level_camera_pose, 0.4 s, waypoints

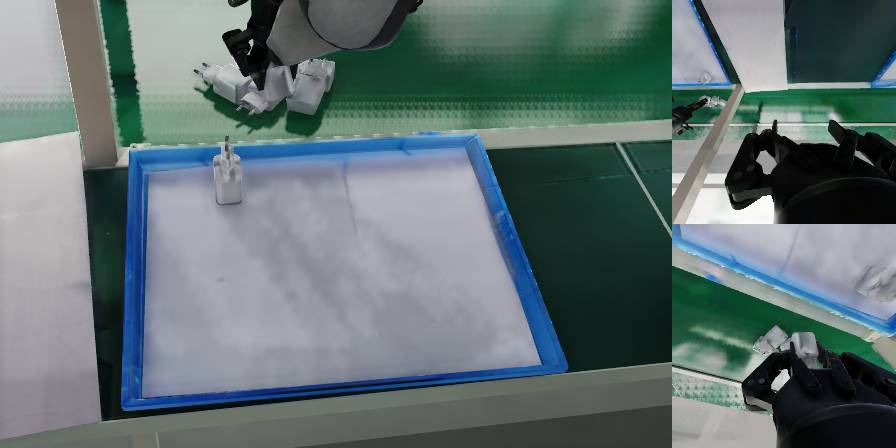R -26 622 843, -9 96 27, -87 6 -50, 39. L -496 302 519, -8 87 49, -99 0 -16, 88. Camera 706, 6 72 69, 100 -8 0
R493656461491596527413506450039 L376575380492587549401500484088

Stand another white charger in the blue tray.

R496655450474596512443495418000
